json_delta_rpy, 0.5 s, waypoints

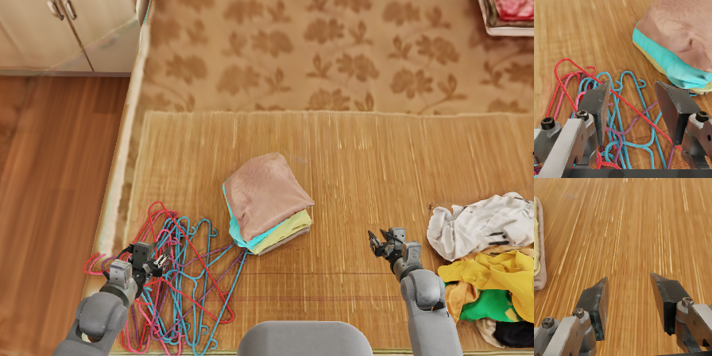R 519 -298 155, 74 18 -64, 18 -98 -7, 38. L 413 321 294, 75 -23 -61, -26 -96 4, 38. Camera 16 48 1469, 46 0 -89, 2 -100 1

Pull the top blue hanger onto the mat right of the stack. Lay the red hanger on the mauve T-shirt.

{"right": {"position": {"x": -80.4, "y": 185.6, "z": -8.7}, "rotation": {"roll": 6.5, "pitch": 21.2, "yaw": -13.9}, "grip": 0.27}, "left": {"position": {"x": -7.7, "y": 40.8, "z": -86.6}, "rotation": {"roll": 1.0, "pitch": 8.7, "yaw": 10.4}, "grip": 0.26}}
